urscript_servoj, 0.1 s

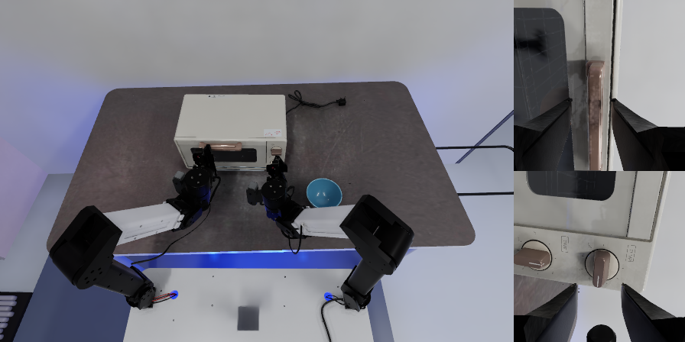R joints 49 95 39 47 51 -86, 371 -92 158, 99 -5 -15, 15 6 99, 37. L joints -37 89 38 43 -35 -95, 397 124 184, 99 -3 -12, 12 -1 99, 33. Camera -108 -38 865, 54 1 -84, 0 -100 -2
servoj([0.8532, 1.6507, 0.6728, 0.8136, 0.8857, -1.5045]) # right
rq_move(148) # right
servoj([-0.6451, 1.5600, 0.6579, 0.7513, -0.6073, -1.6573]) # left
rq_move(159) # left

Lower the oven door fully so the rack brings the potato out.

servoj([0.9493, 1.5060, 0.7389, 0.4257, 0.9907, -1.1416]) # right
rq_move(127) # right
servoj([-0.6206, 1.6034, 0.6930, 0.7705, -0.5824, -1.6473]) # left
rq_move(255) # left
